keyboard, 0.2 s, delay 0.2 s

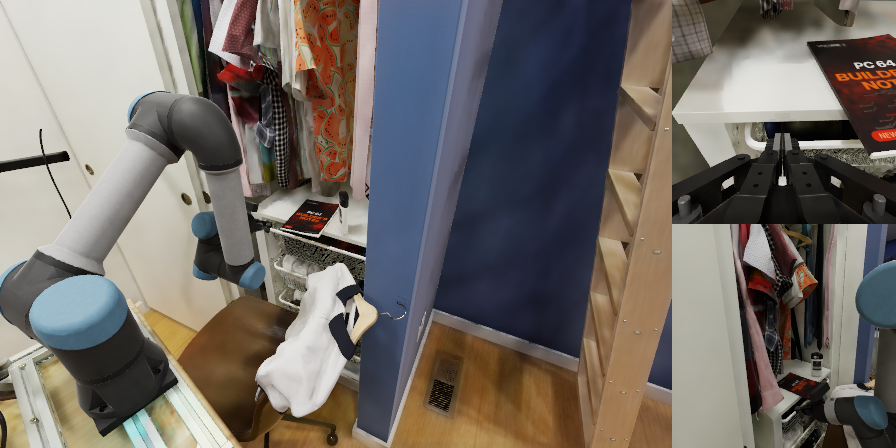R -250 645 956, 41 51 76, 88 0 -48, 1. Camera 636, -1 56 83, 100 1 0

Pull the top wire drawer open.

> f2 w2 x1
